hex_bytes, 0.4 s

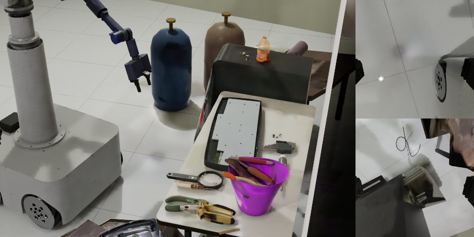R -542 900 1232, 7 98 -17, 68 -17 -71, 82. L -171 1304 2384, 25 95 -17, -52 -1 -85, 82. Base. Head 0 40. Camera 1105, 0 53 85, 100 0 0

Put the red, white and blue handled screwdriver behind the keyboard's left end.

8027EC7FD80B8127FF0008008008008037FC80700088580783C800800
